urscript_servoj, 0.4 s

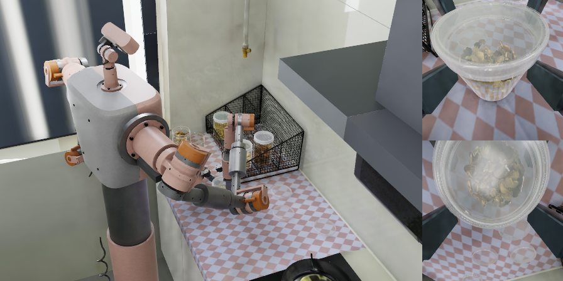R joints 143 -94 -133 -76 34 118 -87, 406 -87 112, 1 -2 -100, 69 72 -1, 76. L joints -80 -92 159 -105 35 53 -30, 364 -48 79, 61 -55 -58, -67 -74 0, 77. Camera -549 -1267 1354, 49 67 -56, 81 -59 0
servoj([2.5045, -1.6462, -2.3178, -1.3307, 0.5979, 2.0557, -1.5234]) # right
rq_move(7) # right
servoj([-1.3946, -1.6053, 2.7714, -1.8306, 0.6111, 0.9271, -0.5265]) # left
rq_move(4) # left

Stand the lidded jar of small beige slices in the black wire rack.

servoj([2.4746, -1.6528, -2.2802, -1.3494, 0.5553, 2.0709, -1.3904]) # right
rq_move(26) # right
servoj([-1.3945, -1.6053, 2.7707, -1.8305, 0.6120, 0.9270, -0.5270]) # left
rq_move(27) # left
